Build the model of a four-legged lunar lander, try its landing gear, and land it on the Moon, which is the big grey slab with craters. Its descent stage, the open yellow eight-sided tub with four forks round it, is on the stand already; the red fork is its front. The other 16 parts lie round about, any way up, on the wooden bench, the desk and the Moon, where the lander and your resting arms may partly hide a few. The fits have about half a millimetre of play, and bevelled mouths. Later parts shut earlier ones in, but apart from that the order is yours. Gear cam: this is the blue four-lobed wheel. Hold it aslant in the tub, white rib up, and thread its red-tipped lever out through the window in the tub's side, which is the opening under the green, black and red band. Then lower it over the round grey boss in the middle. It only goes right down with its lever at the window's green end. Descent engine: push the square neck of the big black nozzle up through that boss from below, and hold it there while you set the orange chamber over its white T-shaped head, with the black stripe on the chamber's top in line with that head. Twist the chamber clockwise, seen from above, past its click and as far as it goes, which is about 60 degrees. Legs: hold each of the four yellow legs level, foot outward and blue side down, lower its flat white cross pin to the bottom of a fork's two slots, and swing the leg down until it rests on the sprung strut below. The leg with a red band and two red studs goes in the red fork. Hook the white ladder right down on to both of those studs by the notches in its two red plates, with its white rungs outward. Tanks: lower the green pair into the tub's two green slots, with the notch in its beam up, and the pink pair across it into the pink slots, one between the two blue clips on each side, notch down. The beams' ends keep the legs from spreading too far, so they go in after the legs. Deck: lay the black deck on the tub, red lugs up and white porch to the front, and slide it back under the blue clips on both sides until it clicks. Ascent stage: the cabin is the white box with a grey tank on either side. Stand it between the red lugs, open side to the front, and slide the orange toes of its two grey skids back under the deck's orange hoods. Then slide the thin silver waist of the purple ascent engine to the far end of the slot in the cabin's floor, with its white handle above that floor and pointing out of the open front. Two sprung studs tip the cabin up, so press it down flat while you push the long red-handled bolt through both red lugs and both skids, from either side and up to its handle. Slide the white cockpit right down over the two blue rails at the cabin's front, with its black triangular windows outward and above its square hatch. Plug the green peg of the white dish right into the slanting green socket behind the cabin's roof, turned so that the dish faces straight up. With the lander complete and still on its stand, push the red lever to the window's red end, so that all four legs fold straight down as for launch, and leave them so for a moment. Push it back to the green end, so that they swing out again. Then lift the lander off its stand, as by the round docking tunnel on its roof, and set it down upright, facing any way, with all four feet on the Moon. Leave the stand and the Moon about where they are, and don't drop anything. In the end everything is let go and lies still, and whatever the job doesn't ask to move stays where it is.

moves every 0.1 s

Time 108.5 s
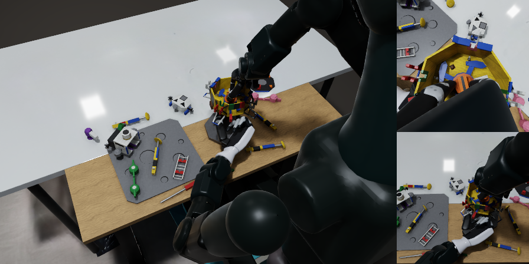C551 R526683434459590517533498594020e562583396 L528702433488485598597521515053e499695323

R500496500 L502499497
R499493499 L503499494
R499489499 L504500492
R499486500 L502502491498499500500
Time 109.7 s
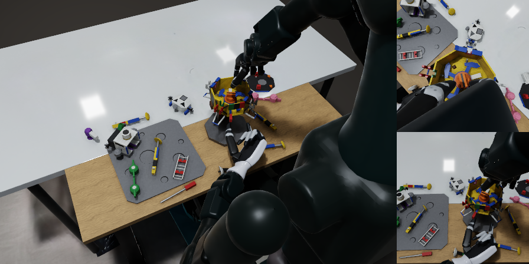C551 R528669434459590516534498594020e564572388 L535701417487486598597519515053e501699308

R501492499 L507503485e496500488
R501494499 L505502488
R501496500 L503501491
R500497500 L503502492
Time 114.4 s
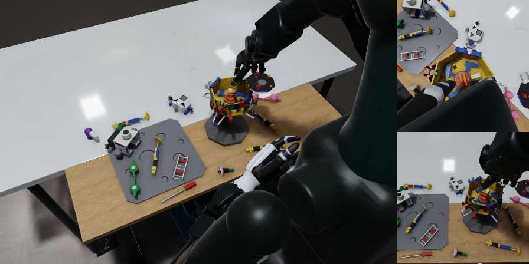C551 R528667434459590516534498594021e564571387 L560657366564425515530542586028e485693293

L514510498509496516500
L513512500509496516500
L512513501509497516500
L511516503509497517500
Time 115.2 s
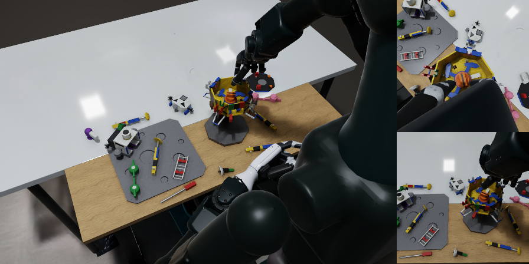C551 R528667434459590516534498594021e564571387 L568668368591459507504525597028e483692297

L504520510507495517500
L502520512507495517500
L501521513507495518500
L498521515507495518500
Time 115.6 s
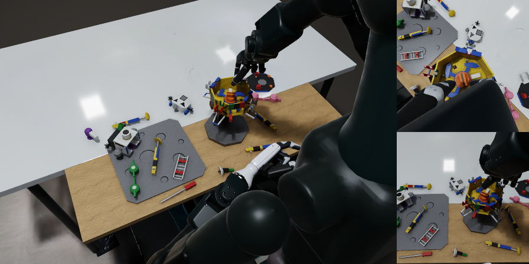C551 R528667434459590516534498594021e564571387 L569677372598481510493515599028e481691301

L496522516506494517500
L494522519506494518500
L494522520505494518500
L491521522505494518500
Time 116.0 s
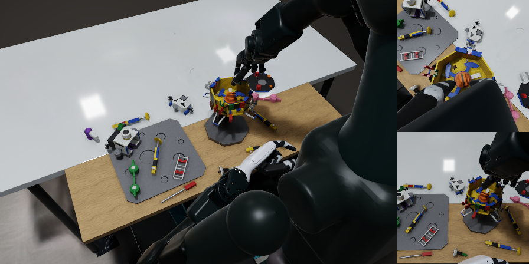C551 R528667434459590516534498594021e564571387 L567686379598505517483504598028e480690306

L489523523504493518500
L487523525504493518500
L486522525504493518500
L486522526502493516500
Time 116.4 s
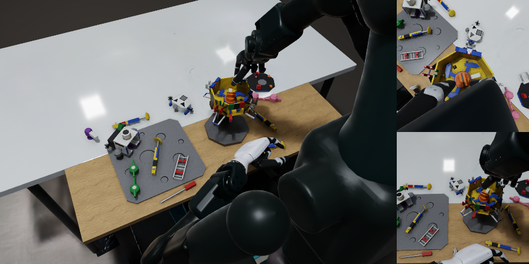C551 R528667434459590516534498594021e564571387 L561694388592530525477491597028e483691309

L486521528499491512500
L491516519499494509500e531513500
L490514521499494509500e525509506
L488519523498494512500
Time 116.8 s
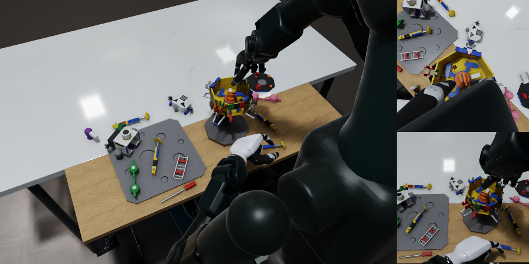C551 R528667434459590516534498594021e564571387 L557702396583546532471487595028e494696309

L490516520498495510500
L489515521498495510500
L486517523498495512500e518503515
L489514520499495510500
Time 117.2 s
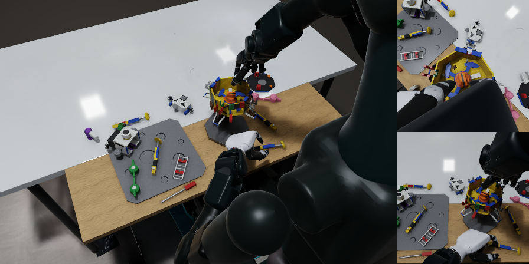C551 R528667434459590516534498594021e564571387 L552709403572560535467484593028e500698314

L495512517499496507500
L497514513498497507500
L497515512498497506500e524505504
L498511510499498504500e528506501
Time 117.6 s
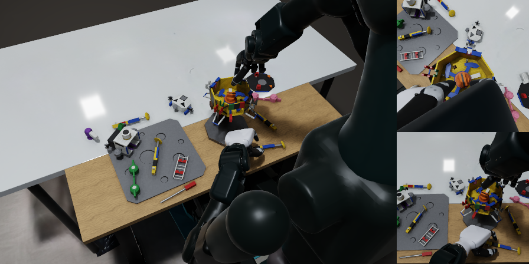C551 R528667434459590516534498594021e564571387 L550714409565567537466481592028e505698317

L501507506499498501500
L502508502
L503508502e521504495
L503509502e526505494
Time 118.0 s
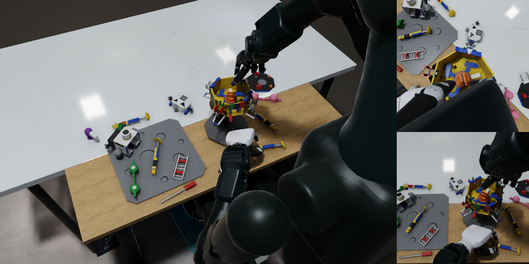C551 R528667434459590516534498594021e564571387 L550716410563568537466481592028e511699317

L506507501
L506508500
L503508501e519502496
L501505501e516502496
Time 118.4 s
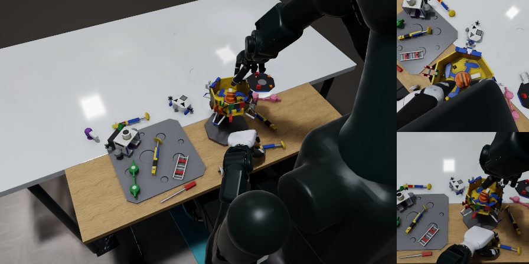C551 R528667434459590516534498594021e564571387 L552718411563568537466481592028e517700316

L502502500
L500502500
L498502500
L498502500
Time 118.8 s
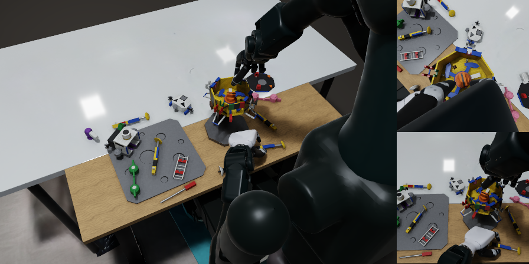C551 R528667434459590516534498594021e564571387 L553718411564567537465482592028e519700316

L499502500
hold
hold
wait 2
L503503501
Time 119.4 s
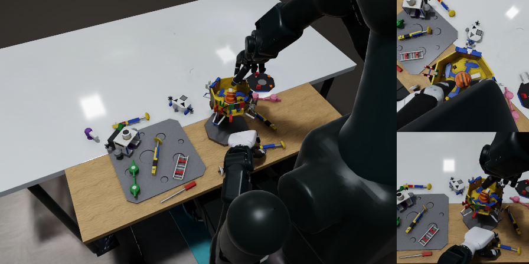C551 R528667434459590516534498594021e564571387 L552719411563568537465482592028e519700315

L507505503
L509506504500499501500
L509505506e515499503
L507502504e513500502
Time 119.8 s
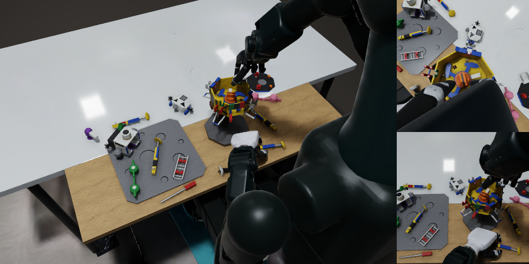C551 R528667434459590516534498594021e564571387 L555721412562569537465482592028e522700316

L506502502
L504504502
L505506502
L505506501
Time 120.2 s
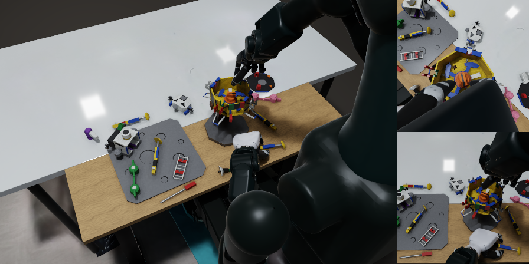C551 R528667434459590516534498594021e564571387 L556723413562569538464482592028e525700316

L506505502
L504503501
L503501500
hold
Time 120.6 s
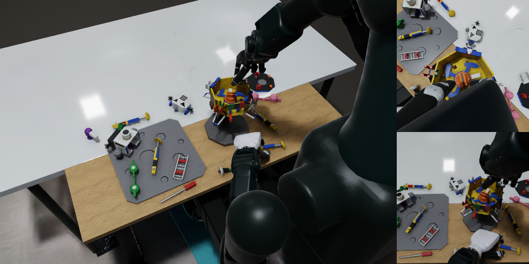C551 R528667434459590516534498594021e564571387 L557724413562569538464482591028e525700316

hold
hold
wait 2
L500500500499500500473
L500500501499500500473
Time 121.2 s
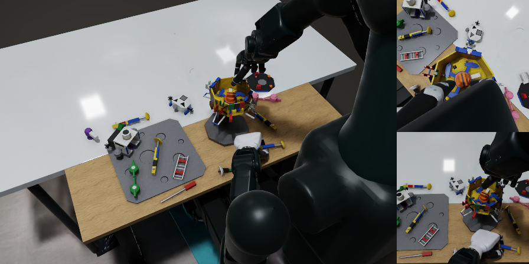C551 R528667434459590516534498594021e565571387 L557724413562568538464482592012e525700316

L500499501500500500493
L500500500500500500493
L500500500500500500493
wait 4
R494500498495494502507 L497488501
R489500497490488505507 L495476503501499500493
R490497499489489507506 L481478502504496502493
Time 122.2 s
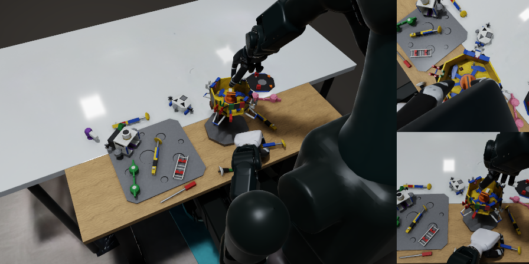C551 R526667432456590505523506597024e568570390 L556720413562569538464482591012e525700317

R496496501489490506505 L468485499506494503493
R498497501492493504500 L470495496504494503493
R499496502493494504500 L466500493503493504493e496503484
R499496499493491503500e521503521 L464498493504493504493e498502482
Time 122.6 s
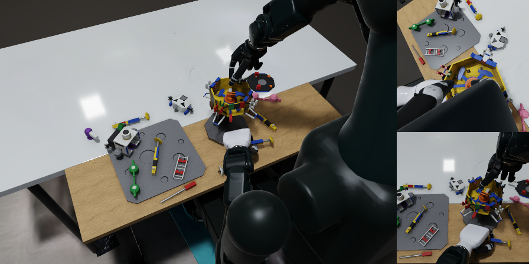C551 R525665431453587489509517598025e574570397 L545717412555569547458475587012e522701313

R499496499493491504500e523504522 L463496492505493503493
R501496501492493505500 L461497490505493504493
R501497501492492504500 L461497489505493506493
R497496499493491504500 L462496489505493506493
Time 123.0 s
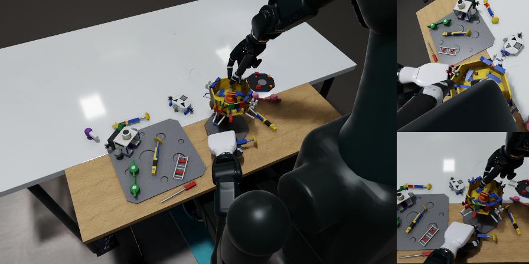C551 R524664430452583474495527596025e581572403 L531714410547568557452466581012e519702306

R495496498493491505500 L464494487505494506493
R495496497493491505500e518512519 L463493486505494506493e496500479
R495496498493491505500e518514521 L463493485505494507493e497500479
R497497500493492506500 L465491484506494507493
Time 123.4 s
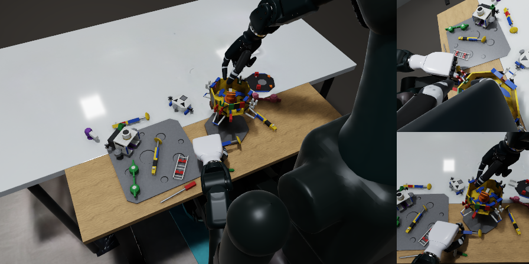C551 R521661428452577459478534591025e586575409 L517711405536566565449455574012e516702299

R499498502494492506500 L466489483506495507493
R497496499493491505500 L466489483505495507493
R497495499494490505500 L467487483505496508493
R497496501495490506500e513519517 L469484482506496509493
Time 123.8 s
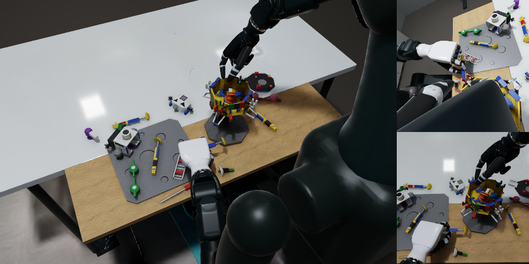C551 R520659427454571447463539584025e589579413 L505706400526563573450445566012e512701292

R498497501495491506500e514521518 L469484482506496509493
R501498504494492506500 L471482481505497509493
R504499505494491505500 L472480481505497510493
R503498503495491506500 L474478482506497510493
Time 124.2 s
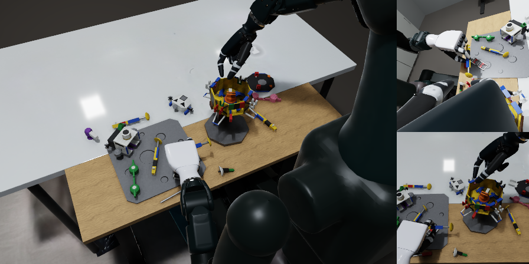C551 R520656426457563435448541575025e593585418 L494698394515559579454433559012e507699284

R504499503497490506500 L476477483507498511493
R506499503497489506500 L477475483507498512493
R505500504497490505500 L480477485506498511493
R506501504498489506500e510525513 L482475487506499512493
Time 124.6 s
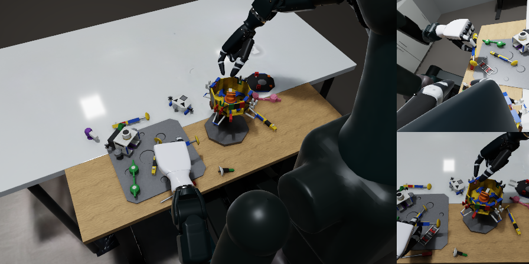C551 R522655427463558427433538564025e595591421 L486688388504553585463422551012e503696278

R507502503499487507500e511529514 L482472489507499514493
R507503503498492506500 L486478491506499510494
R508506505499494506500 L489477493506500511494
R506502502500490508500 L488472494508500514494
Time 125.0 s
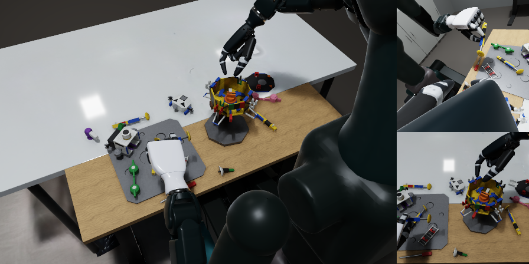C551 R524654427469554422421531553025e598599425 L481678386496544590477412542012e500694275

R502498502501490511500e511532511 L488467497510500517494
R501500504500493511500 L489470499509501517494
R503504506499496511500 L492472503508501516494
R504508509500497510500 L492472505509500517494e492500509
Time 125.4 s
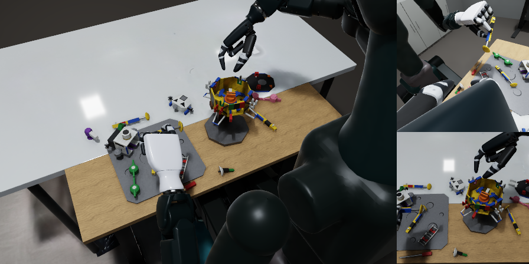C551 R523651428470553421411515544025e602611428 L477666385487530595498405530012e495693275

R504507511501499512500 L496475510509501517494
R505510514503502513500 L498478513509501516494
R505511515505503513500 L501480518509501516494
R502509514507504513500 L503482521509501516494
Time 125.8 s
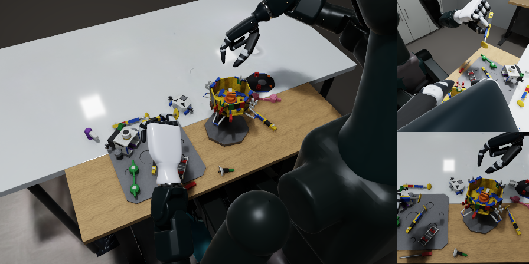C551 R523650434459554427411494545025e608625430 L477659390482515597522404519012e493694281

R496506508509505512500 L506485527508502516494
R494504504511505511500 L509486531508502516494
R492499503512506508500 L513488535507503516494
R492498503513508506500 L517490536506504516494
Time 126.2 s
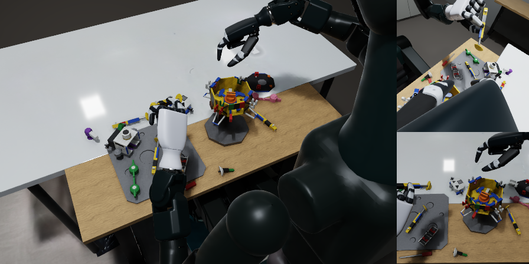C551 R519651436446559440417473549025e614630430 L481655401483502599544411509012e490695293

R494499501509506503500e510508499 L513492526504503510494
R495500500507507502500e507508499 L515493525504503510494
R492502503507511501500 L519493528504504513494
R493502499507508501500 L517495526503504510494
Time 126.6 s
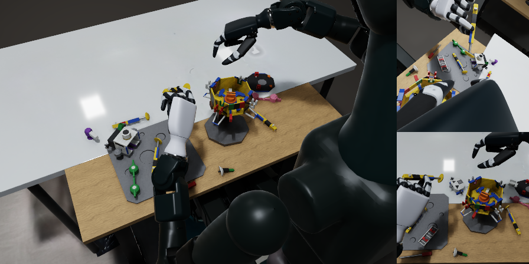C551 R515650437437563454425465555025e617631430 L487654411488496599558419504012e488694303

R492498499507507502500 L518494525503504510494
R491497501506509504500 L521495525503504512494
R491498499505508504500 L522496524502504511494
R492504495503504502500 L519495520502504509494e503498523
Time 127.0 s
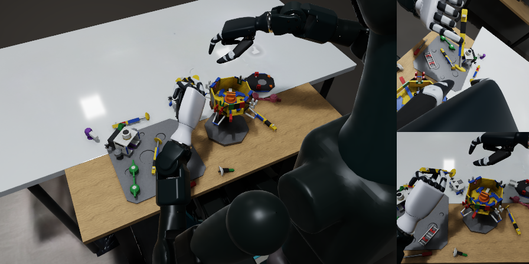C551 R512648438430563467433457560025e617632430 L494654420493492599570429499012e487693312

R492508494 L516496516502504507494e504498520
R492509494 L513498514501503505494
R493509494 L510498511501502505494
R495506496 L508498507501502504494
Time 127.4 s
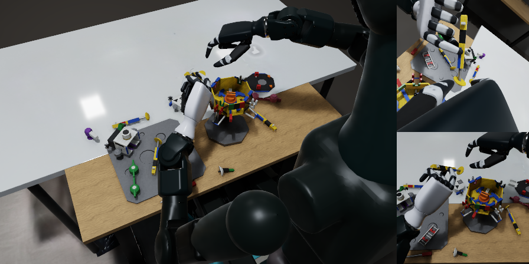C551 R510651436430564468433456560025e615633430 L499654425497491600575434496012e488693317

R497504498 L507498506501502503494
R498502499 L506498505501501503494
L507498506501501503494
L507499505501502502494
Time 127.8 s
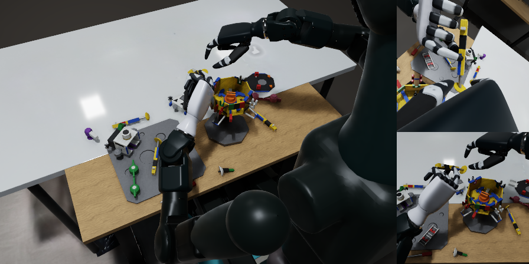C551 R510651436430564468433456560025e615633430 L500654427498490599577437495012e488692319

L507499505501502502494
L506499505500501502494
L504498503
L502498501
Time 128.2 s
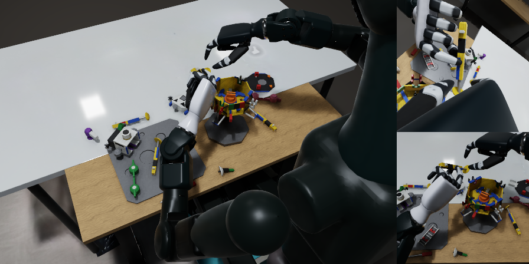C551 R509652436430563468433456560025e615634430 L502653428500490599579439493012e488691321

hold
hold
R497503499500500499500
R494505498500500498500
R492507495
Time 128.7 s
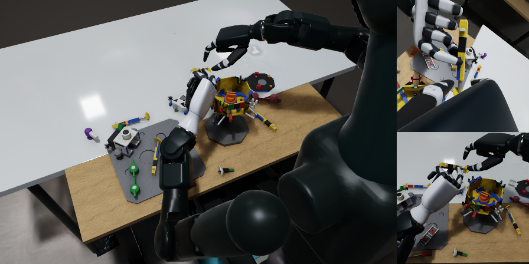C551 R508654435430564468433457561025e614634429 L502653428500490599579439493012e488691321

R492508494501499498500
R494505495
R495504496
R496503497
